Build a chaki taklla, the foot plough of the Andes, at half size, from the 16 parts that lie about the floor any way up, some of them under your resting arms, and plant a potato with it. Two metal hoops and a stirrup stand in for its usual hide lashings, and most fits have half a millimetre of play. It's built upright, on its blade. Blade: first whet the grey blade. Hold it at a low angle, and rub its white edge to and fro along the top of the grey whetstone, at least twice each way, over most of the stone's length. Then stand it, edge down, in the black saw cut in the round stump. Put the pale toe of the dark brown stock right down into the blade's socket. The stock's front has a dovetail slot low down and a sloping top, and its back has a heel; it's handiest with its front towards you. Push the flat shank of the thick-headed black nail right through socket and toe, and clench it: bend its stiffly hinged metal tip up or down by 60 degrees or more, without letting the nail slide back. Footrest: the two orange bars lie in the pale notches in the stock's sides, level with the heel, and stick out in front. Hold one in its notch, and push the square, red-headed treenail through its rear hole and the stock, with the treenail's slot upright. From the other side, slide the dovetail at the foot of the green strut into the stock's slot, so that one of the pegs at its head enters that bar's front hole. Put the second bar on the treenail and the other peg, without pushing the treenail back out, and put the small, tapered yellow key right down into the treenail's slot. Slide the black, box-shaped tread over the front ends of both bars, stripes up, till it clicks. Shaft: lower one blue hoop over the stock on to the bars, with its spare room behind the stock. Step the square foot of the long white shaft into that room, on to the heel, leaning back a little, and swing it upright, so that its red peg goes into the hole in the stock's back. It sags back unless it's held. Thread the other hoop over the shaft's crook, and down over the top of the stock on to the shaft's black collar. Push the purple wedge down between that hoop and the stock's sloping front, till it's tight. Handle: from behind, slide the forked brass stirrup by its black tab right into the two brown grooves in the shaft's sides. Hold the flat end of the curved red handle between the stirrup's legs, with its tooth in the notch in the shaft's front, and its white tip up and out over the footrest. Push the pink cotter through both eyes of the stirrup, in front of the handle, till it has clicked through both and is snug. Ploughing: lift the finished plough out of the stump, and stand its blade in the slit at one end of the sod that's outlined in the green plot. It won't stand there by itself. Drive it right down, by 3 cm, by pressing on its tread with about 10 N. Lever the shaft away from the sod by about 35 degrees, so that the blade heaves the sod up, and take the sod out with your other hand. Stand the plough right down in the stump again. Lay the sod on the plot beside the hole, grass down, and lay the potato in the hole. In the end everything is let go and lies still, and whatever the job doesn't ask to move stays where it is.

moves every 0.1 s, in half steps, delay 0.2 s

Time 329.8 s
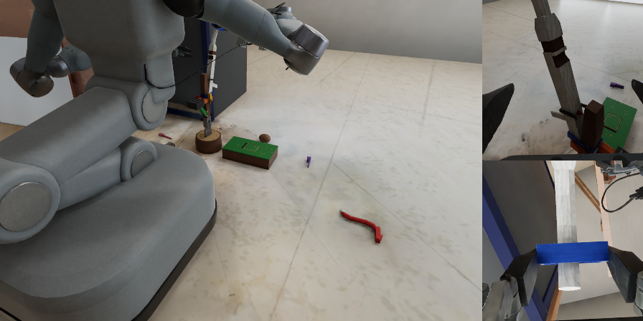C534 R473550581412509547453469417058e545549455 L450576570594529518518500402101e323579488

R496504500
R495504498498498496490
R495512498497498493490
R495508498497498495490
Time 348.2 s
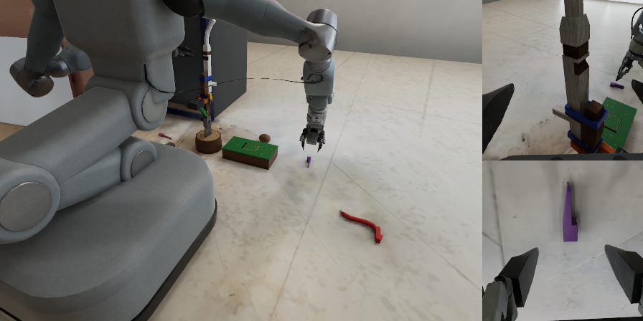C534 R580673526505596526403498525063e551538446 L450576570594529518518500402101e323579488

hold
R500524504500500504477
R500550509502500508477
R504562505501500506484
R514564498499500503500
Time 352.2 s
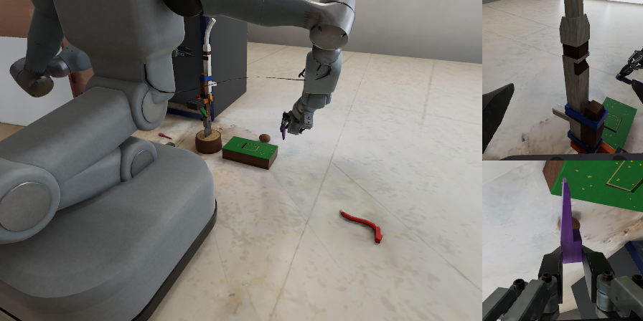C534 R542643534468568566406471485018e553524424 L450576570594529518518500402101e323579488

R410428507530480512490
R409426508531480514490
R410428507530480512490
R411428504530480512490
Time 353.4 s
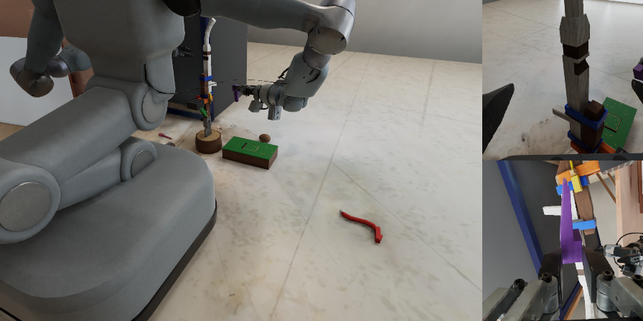C534 R491598537429507570431477432018e551528421 L450576570594529518518500402101e323579488

R411426509530480512490e483562510
R413424512533480513490
R429440527525486510490
R446460541513492505490
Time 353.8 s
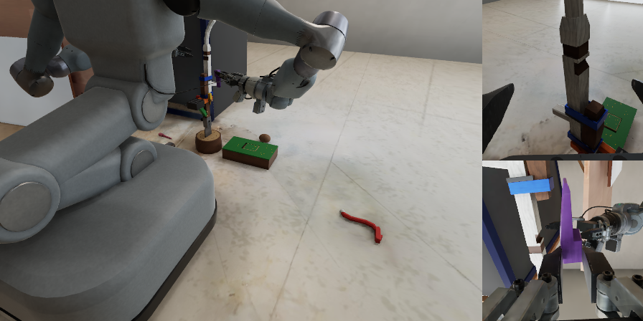C534 R473583538420486558443488419018e549537425 L450576570594529518518500402101e323579488

R459466548511494504490e475560523
R473478532508496503490e474554506
R485488534
R487496537
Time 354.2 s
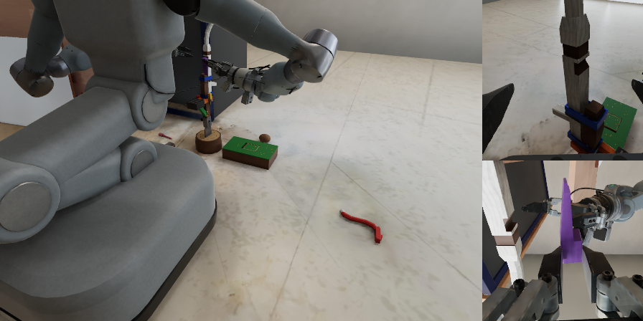C534 R462574545417476551449495414018e546547431 L450576570594529518518500402101e323579488

R484490541
R489492534e476538511
R490496527e476538505
R495496518
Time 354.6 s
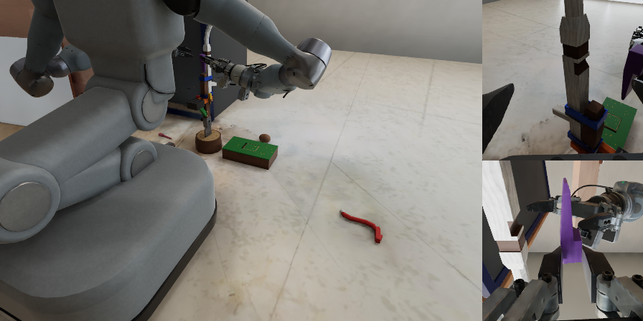C534 R459573552417476551449495414018e543553434 L450576570594529518518500402101e323579488

R494506512
R495510509
R495512509e478528501
R494514507e475532499
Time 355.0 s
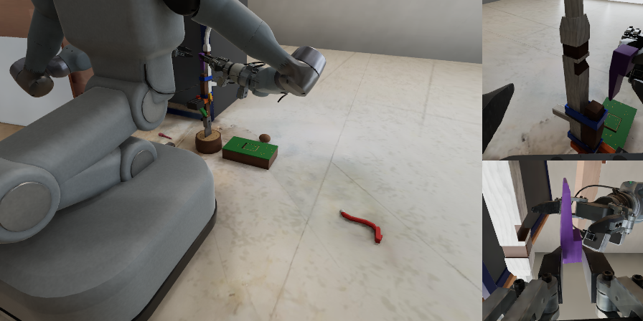C534 R457573555417476551449495414018e540558435 L450576570594529518518500402101e323579488

R495512509
R496510506
R497506504
Re493510499
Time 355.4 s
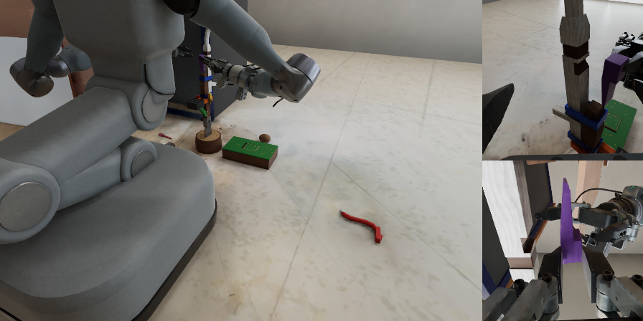C534 R457575557417476551449495414018e537562435 L450576570594529518518500402101e323579488

Re493508499
hold
hold
hold
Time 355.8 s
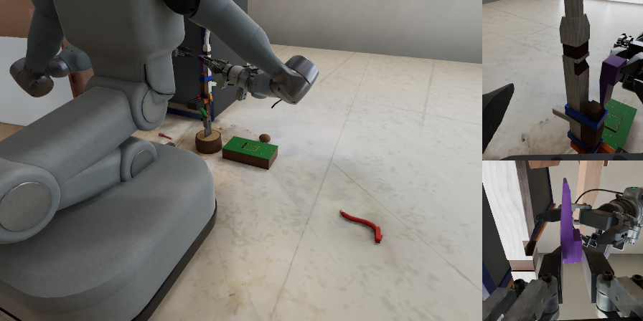C534 R457576557417476551449495414018e536563435 L450576570594529518518500402101e323579488

R495506498
R493510499502498499490
R495514498
R497516499e481520498
R499510498e481522493
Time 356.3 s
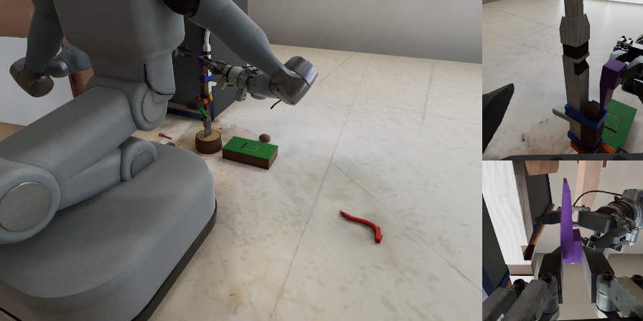C534 R456577557417476550449496414018e535564435 L450576570594529518518500402101e323579488

R504508503
R504510505
R502510504
R501508502e484516499
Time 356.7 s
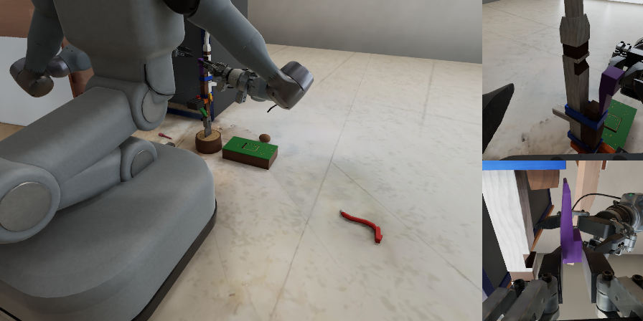C534 R456580557417476550449495414018e532567435 L450576570594529518518500402101e323579488

R499508503e481520498
R501508502
R500506500
R500506500
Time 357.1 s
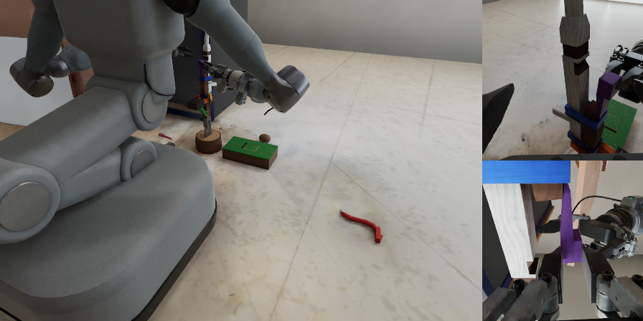C534 R456581558417476550450496414018e530569435 L450576570594529518518500402101e323579488

R500508500
R499512498e482516495
R498512496e478520495
R500512500
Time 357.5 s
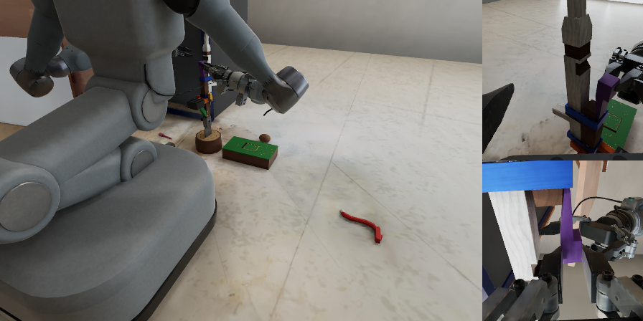C534 R456582557417476550450496414018e529570435 L450576570594529518518500402101e323579488

R502512499
R499514498
R499516498
R499516498e479518499
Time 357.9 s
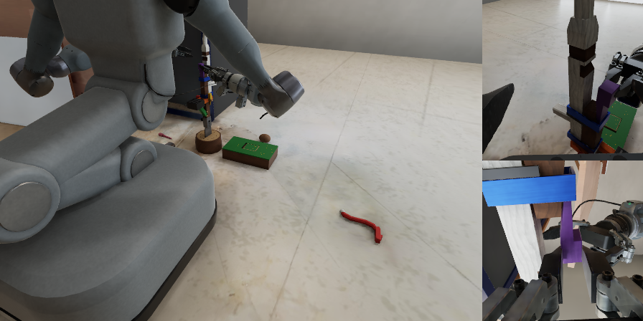C534 R456584557417476550449496414018e526573434 L450576570594529518518500402101e323579488

R496516497e476520496
R500514500
R502514499
R501516497
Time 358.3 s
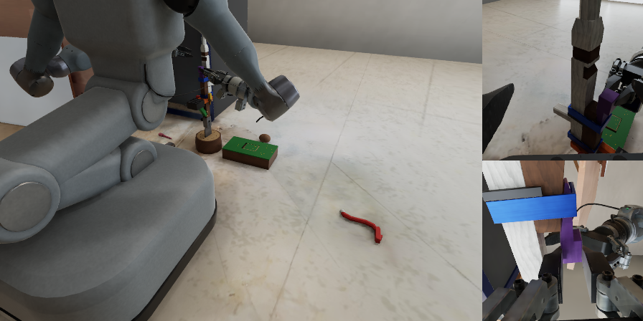C534 R456587557417475550450496414018e523575434 L450576570594529518518500402101e323579488

R499518498
R499520498e479516499
R498522496e475518499
R501524497
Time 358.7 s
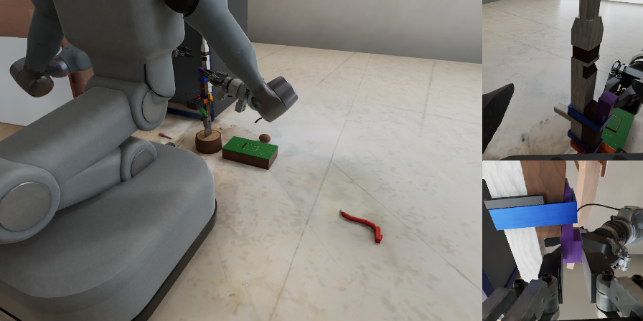C534 R456588557417475549450497414018e522576434 L450576570594529518518500402101e323579488

R500526496496498500490
R499526494
R497526495
R497526495494500496490
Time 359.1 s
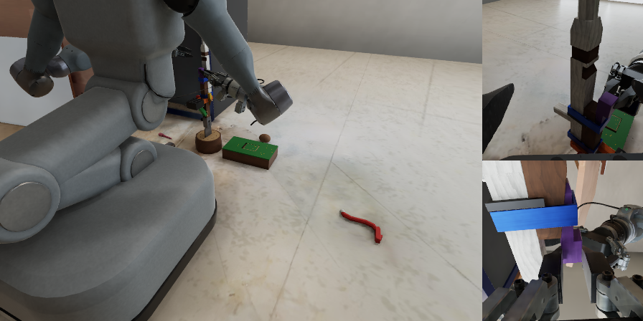C534 R456589557417473549450497414018e519578434 L450576570594529518518500402101e323579488

R497526495494500496490
R497526495494498496490
R497526495
R499524494e494504496
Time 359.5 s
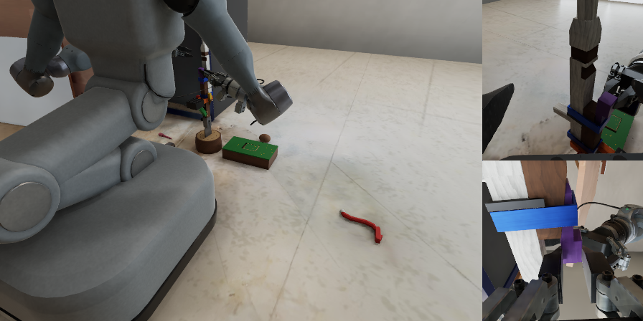C534 R456589557417473549450497414018e519578434 L450576570594529518518500402101e323579488

R499524494
R497524495
R497526493
R497526493
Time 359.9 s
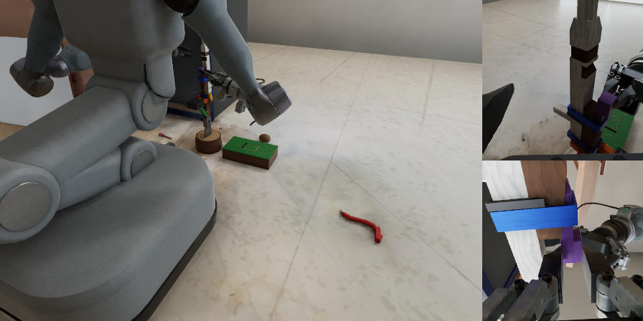C534 R456589557417473549450496413018e518579434 L450576570594529518518500402101e323579488

R497524495496500497517
R497524495496500497518
R497524495495500498514
R497508499
R497506499
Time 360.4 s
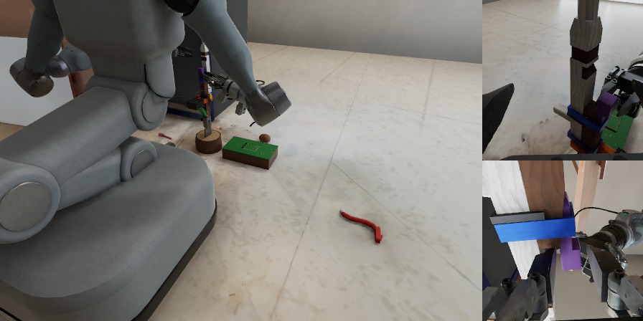C534 R456591556417475549450496413032e518579434 L450576570594529518518500402101e323579488

R496506497
R496506497
R511510490 L471510496502504508462
R523514483 L446520493505508515462
R529516482 L431522495506508517472
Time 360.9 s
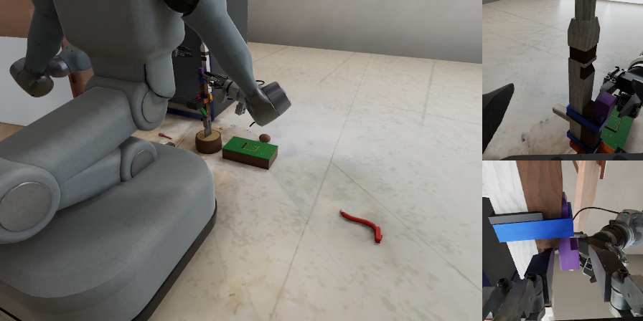C534 R456591556417475549450495413033e518579433 L449577570594530517518500402097e321578488

R527514483 L431522490504506518491
R528508485 L430524491504506518500e437436499
R518506491e492504493 L459514493503504512500e455452503
R514506493502500499540e490506494 L457516494503504512500
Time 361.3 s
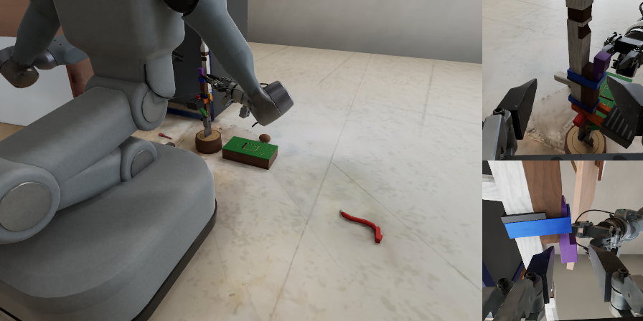C534 R461594552416475549451495413034e519578431 L434581568590542513511506401064e311568488

R512504492501500502540 L442520490504508514500
R516506492500502500540 L428524492504508518500
R510504493500500500537 L454518497502504513500
R507502497500500500526 L456516496503504512500
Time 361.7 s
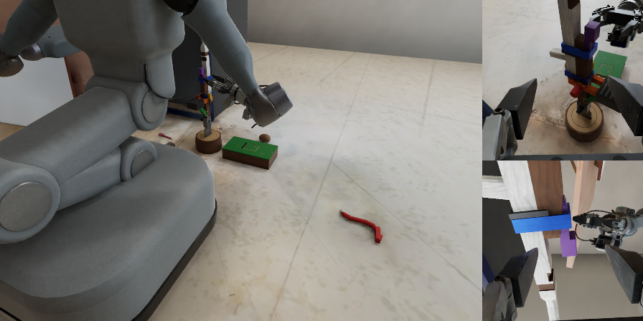C534 R464595551417475549450495413075e519578430 L424585566586550509505509401064e303559487

R503500501500500500514 L440522491505506515500
L428524492505506520500e469448486
L454516497502504513500e478464495
L454516495503504512500
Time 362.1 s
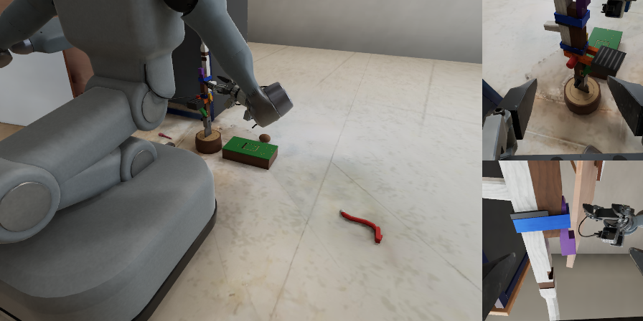C534 R464595550417475549450495413101e519578430 L415588565582557508501512401064e299554485

L440522491505508515500
L430524491504508518500
L454514497502504513500
L454516497503504512500
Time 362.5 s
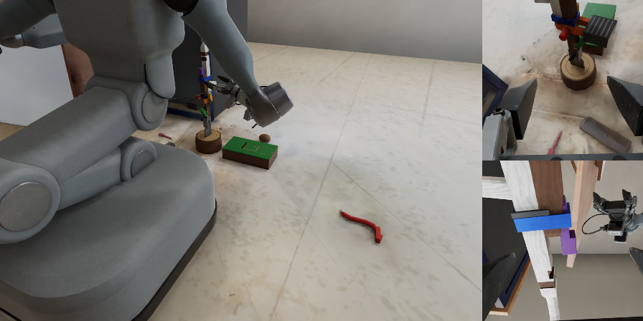C534 R465595550417475549450495413101e519578430 L402593563575566505494515401064e295547482

L439522493505506515500
L429526494504506518500
L456516496502504513500e488468493
L457518498503504512500e486464498
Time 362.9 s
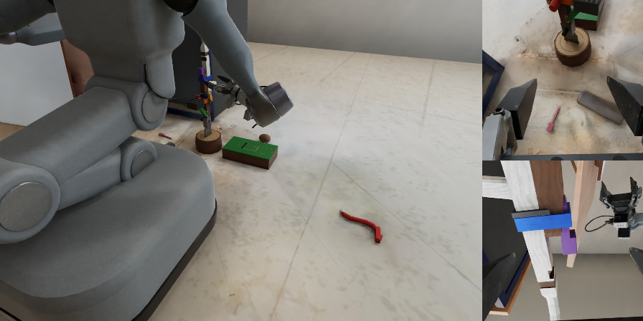C534 R465595550417475549450495413101e519578430 L391597561568574504488517402064e293542479

L441526497505506515500
L430532498504506518500
L456520501501504511500
Re492506497 L457522503501504511500e489468505
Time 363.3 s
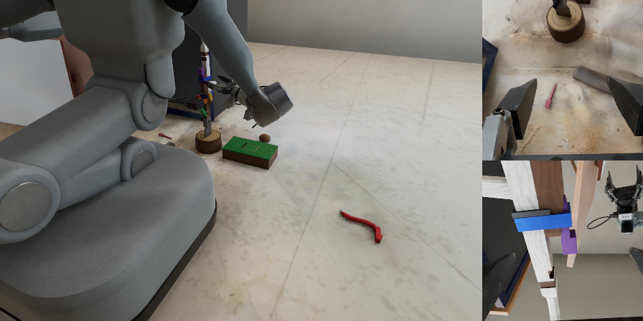C534 R465595550417475549450495413101e519578430 L382600561561579504483518403064e291537478

Re492506497 L444532502503508516500e487460506
L433538503505508520500
L459524502503504512500
L461524505502504510500
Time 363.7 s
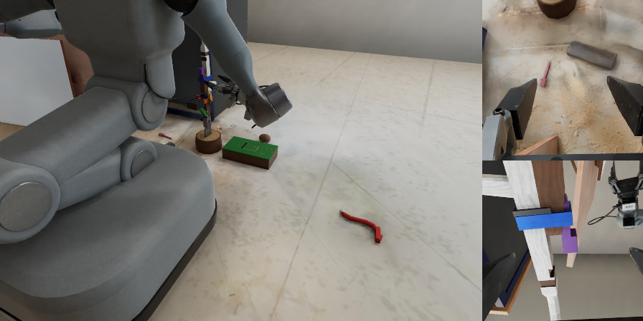C534 R465595550417475549450495413101e518578430 L372606561553585503476518405064e289532478

L447536510503506516500e491470513
L436542510504506518500e490464516
L460526504503504512500
L461530507501504511500
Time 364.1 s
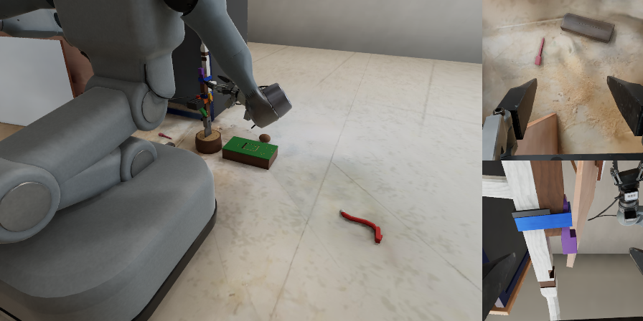C534 R465595550417475549450495413101e518579430 L362612563544590504471518406064e288528479

L454538515502506514500
L442548514504506518500
L465532505501504511500
L469532508501504511500
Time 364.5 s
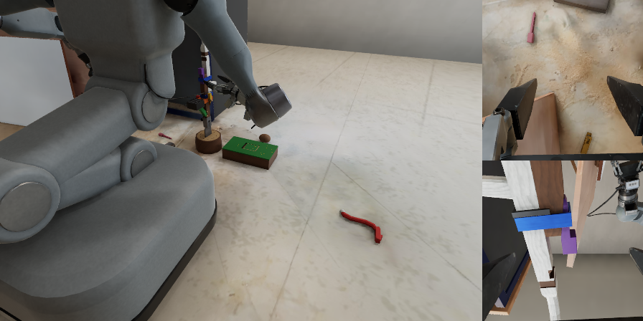C534 R465595550417475549450495413101e518579430 L353619565535594505465518408064e287525482

L458542518504508514500
L448552516503508516500
L464534508501504511500
L467534509501504511500
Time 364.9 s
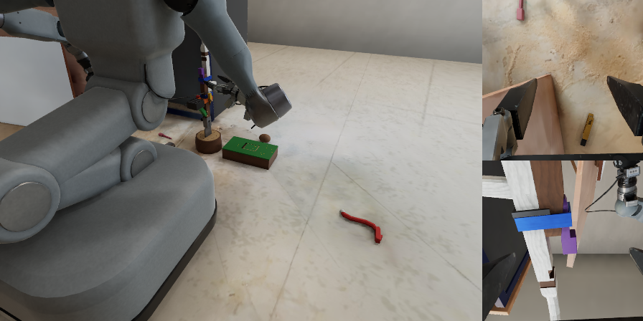C534 R465595550417475549450495413101e518579430 L345627568527596506459517410064e287523486

L458544518502506514500
L449552518503506516500
L468534511502504510500
L467534509501504511500e503482534
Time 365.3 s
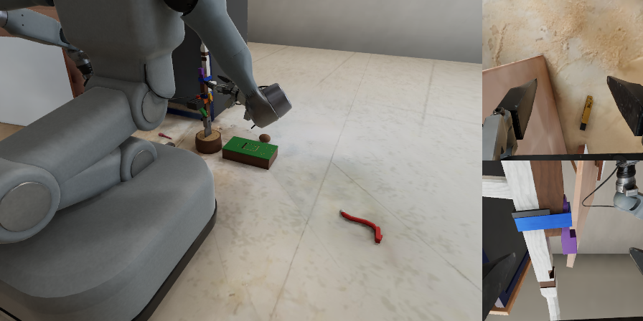C534 R465595550417475549450495413101e518579430 L338635571518598507454514412064e287520492

L457542520502506514500
L444552518501506517500
L461536507501504511500
L463534511503504512500
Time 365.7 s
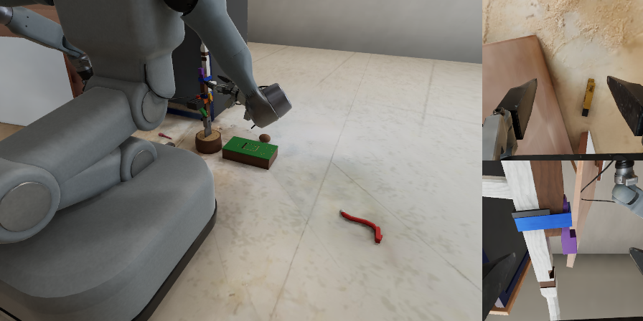C534 R465595550417475549450495413101e518579430 L330643575510599508450512414064e288517501

L456544519505506515500
L445550519502506519500
L462532509501504511500
L458532509502504513500
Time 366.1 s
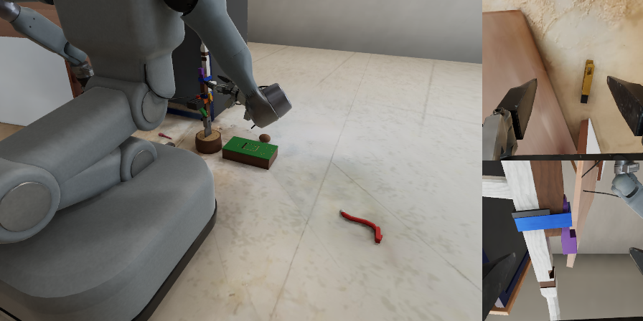C534 R465595550417475549450495413101e518579430 L323651578501599511446510417064e291512512

L451546512502506514500
L439550516500510520500
L452536501500504513500
L462530505502504513500
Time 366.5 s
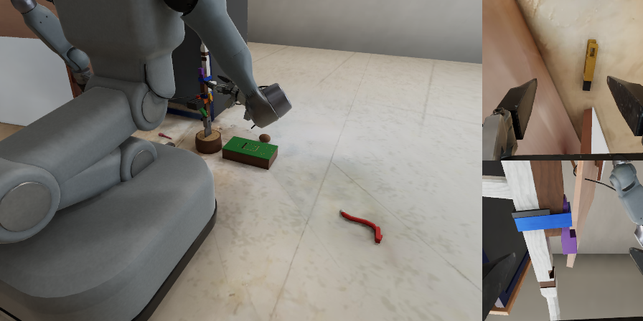C534 R465595550417475549450495413101e518579430 L316659582493599514442507419064e299505531

L467532514503504512500
L469530515502504510500
L469524508502502508500
L476518509502502508500
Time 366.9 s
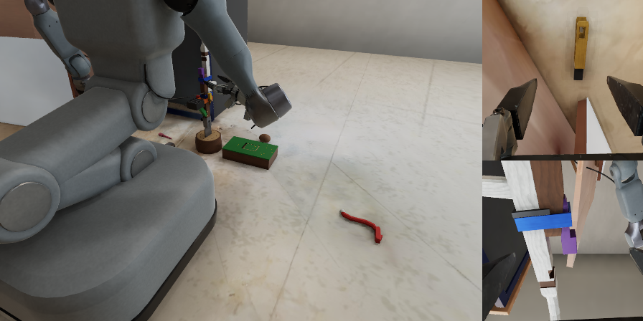C534 R465595550417475549450495413101e518579430 L309665584486598515439503421064e307506542

L483516510501502506500
L488514508502502504500
L487510506502502504500
L487510506
